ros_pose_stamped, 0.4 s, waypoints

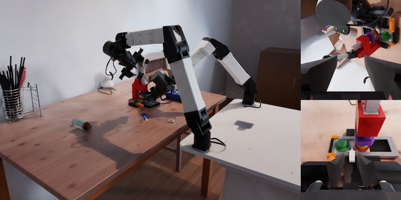R 457 35 42, 82 -6 -56, -8 -100 -1, 26. L 420 146 226, 15 -83 -54, 33 56 -76, 44. Camera -343 1109 502, 55 -77 -33, -81 -58 1
right_pose: {position: {x: 0.4575, y: 0.0350, z: 0.0422}, orientation: {x: 0.883, y: -0.036, z: 0.467, w: 0.015}}
right_gripper: {position: 0.0261}
left_pose: {position: {x: 0.4195, y: 0.1457, z: 0.2264}, orientation: {x: 0.115, y: 0.871, z: -0.455, w: 0.144}}
left_gripper: {position: 0.0442}

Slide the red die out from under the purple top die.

right_pose: {position: {x: 0.4587, y: 0.0337, z: 0.0345}, orientation: {x: 0.886, y: -0.030, z: 0.463, w: 0.017}}
right_gripper: {position: 0.0264}
left_pose: {position: {x: 0.4194, y: 0.1456, z: 0.2264}, orientation: {x: 0.115, y: 0.871, z: -0.455, w: 0.143}}
left_gripper: {position: 0.0448}
